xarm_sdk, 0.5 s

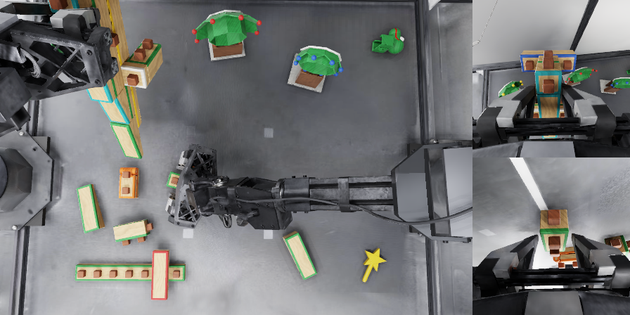R 3 106 19, 12 48 -87, -97 25 0, 51. L 186 170 354, 76 -16 -63, -14 -99 8, 31. Camera -7 -11 712, 9 -1 -100, 2 -100 1
right.set_servo_cartesian([3.3, 105.6, 19.0, -179.8, 30.0, -104.1])
right.set_gripper_position(765)
left.set_servo_cartesian([185.8, 169.7, 354.4, 173.2, -50.6, -2.8])
left.set_gripper_position(467)

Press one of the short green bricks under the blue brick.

right.set_servo_cartesian([4.3, 105.6, 19.0, -179.9, 30.0, -104.3])
right.set_gripper_position(0)
left.set_servo_cartesian([185.9, 169.9, 354.7, 173.2, -50.6, -2.8])
left.set_gripper_position(0)
